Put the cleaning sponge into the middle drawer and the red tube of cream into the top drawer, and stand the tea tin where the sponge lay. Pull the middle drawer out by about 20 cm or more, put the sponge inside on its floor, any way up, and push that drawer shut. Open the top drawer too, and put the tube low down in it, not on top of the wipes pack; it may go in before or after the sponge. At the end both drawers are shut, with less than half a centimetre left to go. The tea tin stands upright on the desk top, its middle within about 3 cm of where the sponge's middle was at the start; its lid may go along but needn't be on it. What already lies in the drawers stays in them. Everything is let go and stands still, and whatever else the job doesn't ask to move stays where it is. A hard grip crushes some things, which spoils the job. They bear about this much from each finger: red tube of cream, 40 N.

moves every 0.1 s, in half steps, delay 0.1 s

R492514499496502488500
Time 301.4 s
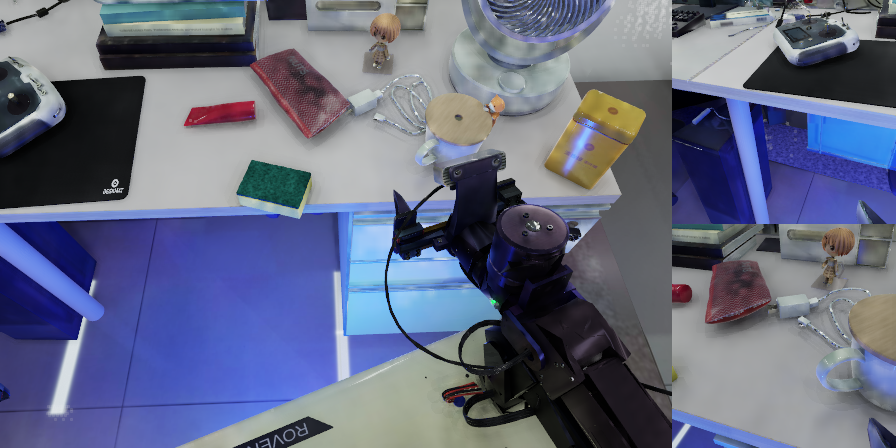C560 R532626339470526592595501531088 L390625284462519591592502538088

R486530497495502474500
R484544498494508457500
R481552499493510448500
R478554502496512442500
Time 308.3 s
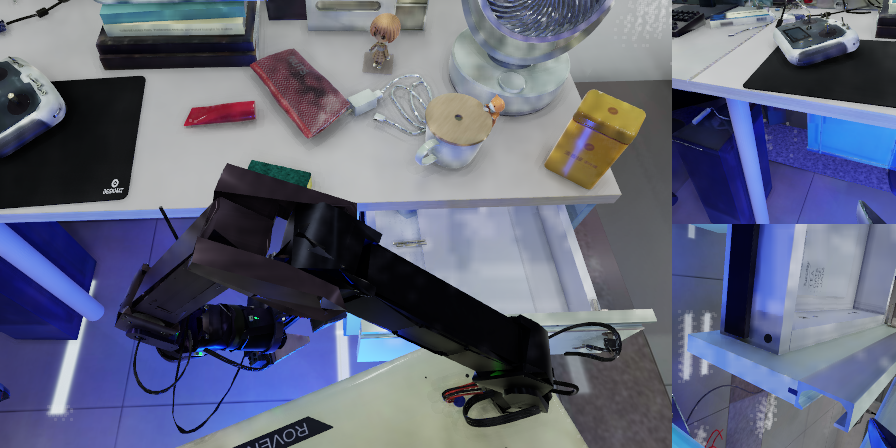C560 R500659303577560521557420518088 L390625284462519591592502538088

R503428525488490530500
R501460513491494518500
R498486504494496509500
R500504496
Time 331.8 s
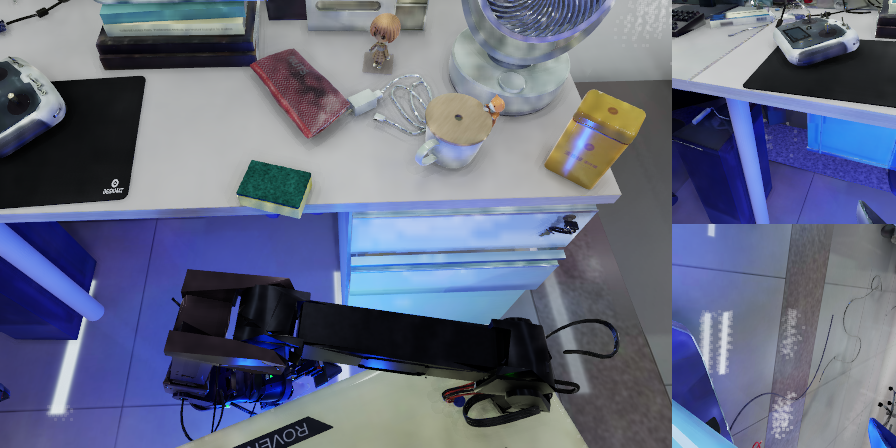C560 R500703296576562519560422518088 L390625284462519591592502538088

R500404543487484536500
R503410540488484534500
R503420536487482531500
R499456519492488520500
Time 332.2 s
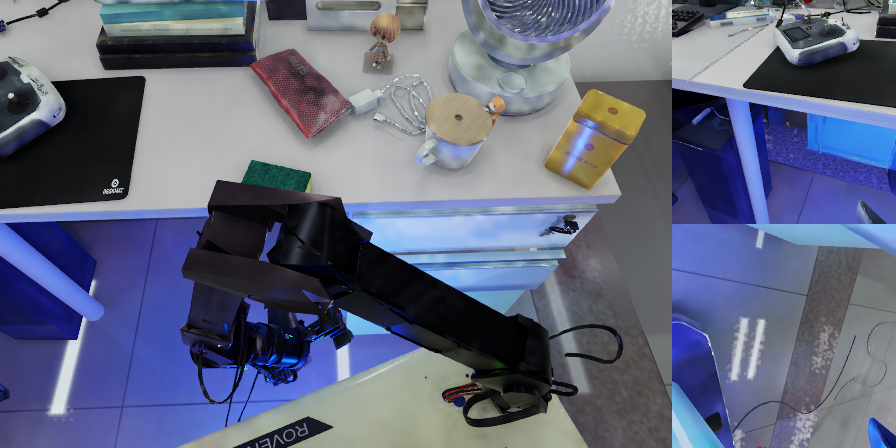C560 R502685304558578521573438529088 L390625284462519591592502538088

R495488507494494509500
R497504497
R498502495
R498502495
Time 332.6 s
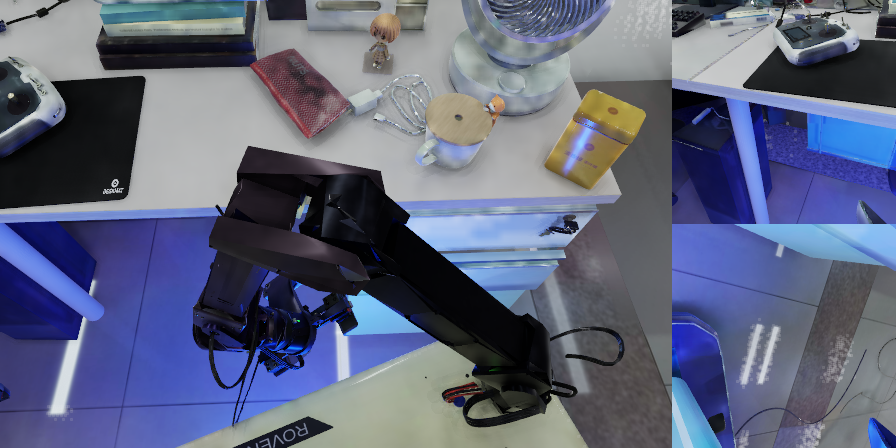C560 R502683306555581522574441532088 L390625284462519591592502538088

R498502495
R498502495
R500502496
R500502496
hold
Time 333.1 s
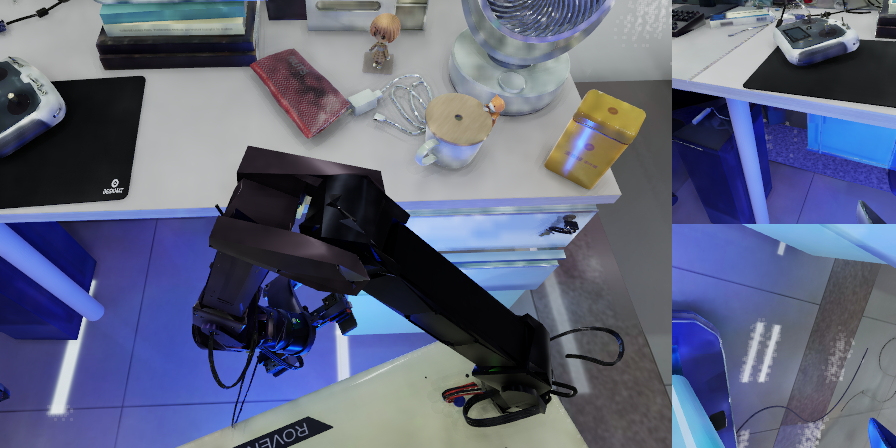C560 R502683306555581521574441532088 L390625284462519591592502538088

hold
hold
R507516514507490492500
R514530529512480486500
R523546550520464478500
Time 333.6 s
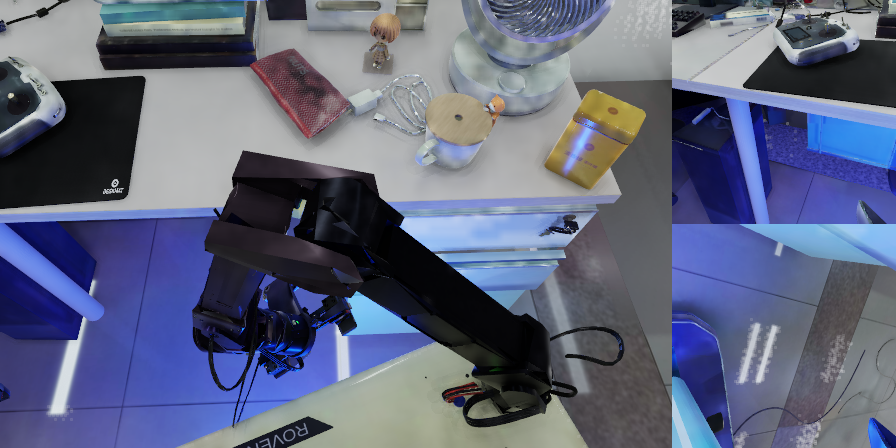C560 R502685306556579524572439534088 L390625284462519591592502538088

R524556564525456476500
R526562573528450473500
R525564577529446471500
R521558576527448470500
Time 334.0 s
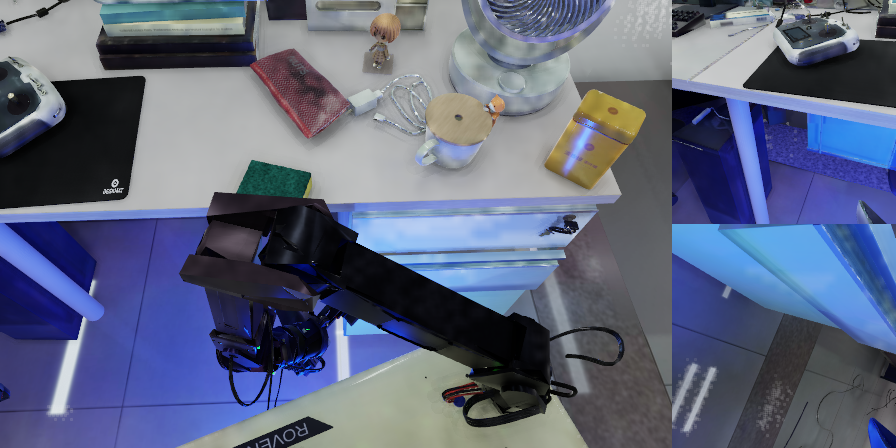C560 R508697317558564550549423541088 L390625284462519591592502538088

R518552568527452472500
R511538557522462479500
R508528544519470486500
R501512529512482492500
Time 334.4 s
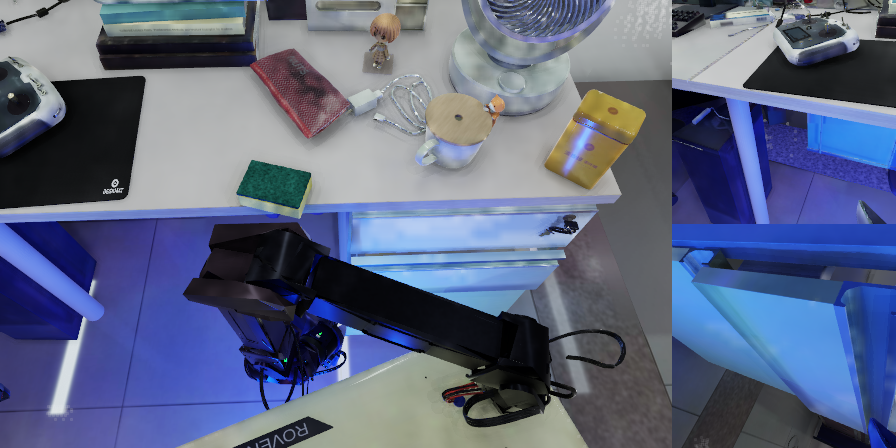C560 R511707328551547572525412541088 L390625284462519591592502538088

R497500514508492497500
R497494507505496498500
R500494504
R502494505
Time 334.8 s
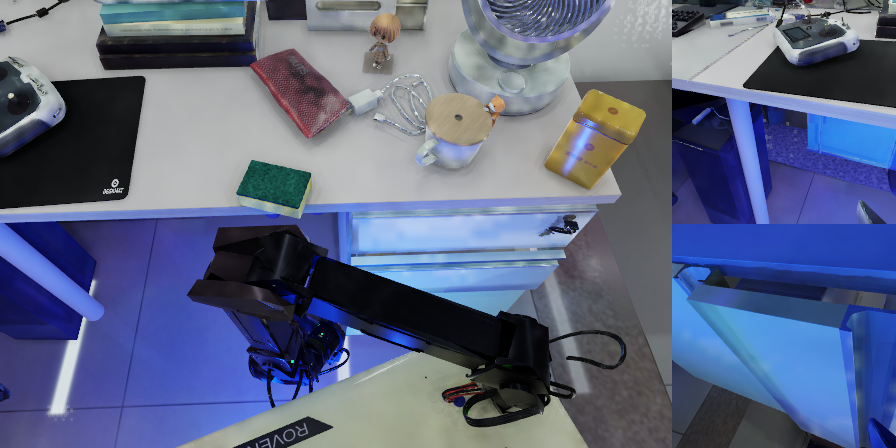C560 R511708330548545576521411539088 L390625284462519591592502538088

R500494504
R501496503
hold
hold
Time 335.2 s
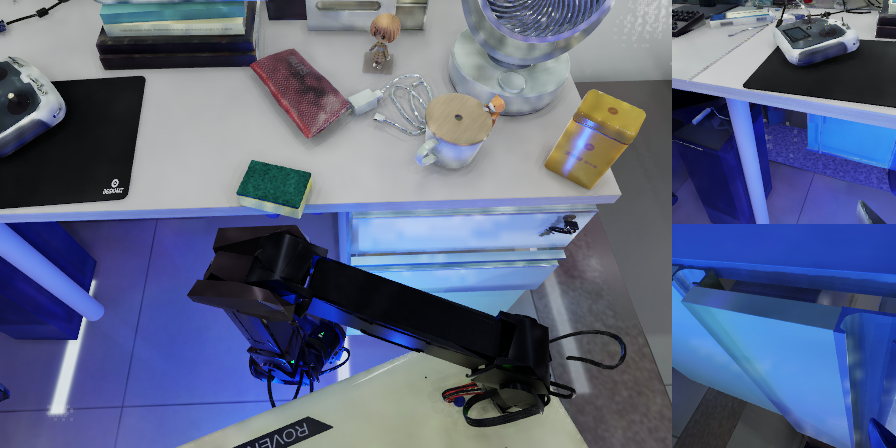C560 R511708331547543577520410538088 L390625284462519591592502538088

hold
hold
R498504514499504502500
R496508531499508502500
R495510539497510503500
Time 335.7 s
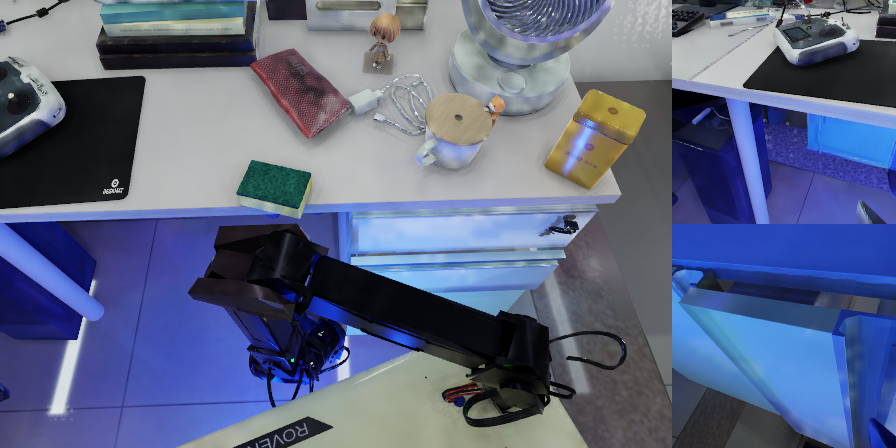C560 R511708332548543576521410538088 L390625284462519591592502538088

R496510542497510501500
R496508537
R496508535
R497506523
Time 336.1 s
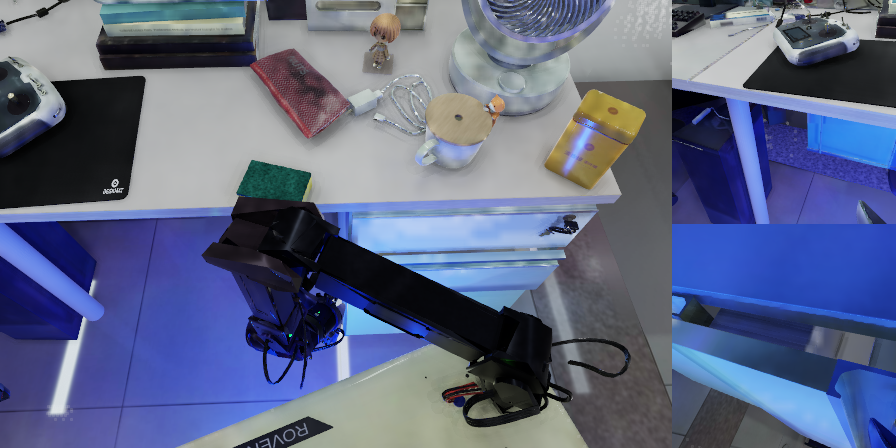C560 R511710340553544573523410538088 L390625284462519591592502538088

R497514514
R495518511
R496516509
R498514506
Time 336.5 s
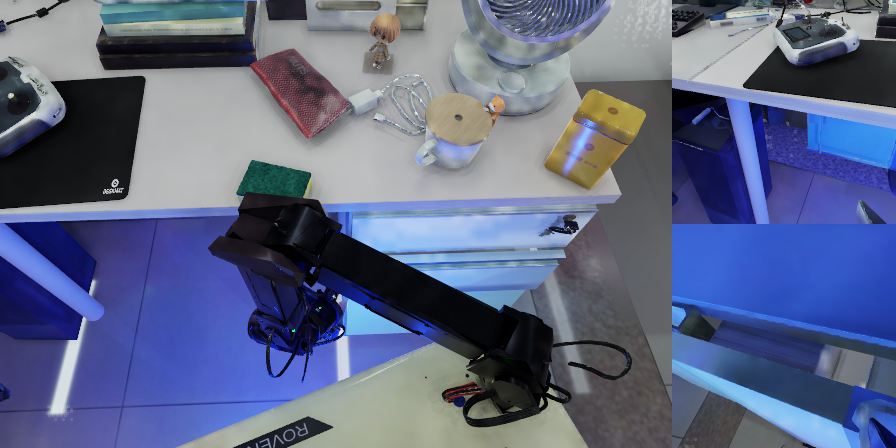C560 R511713342553544572523410538088 L390625284462519591592502538088

R498514504
R499518502
R500524500496502505500
R497528497493504506500
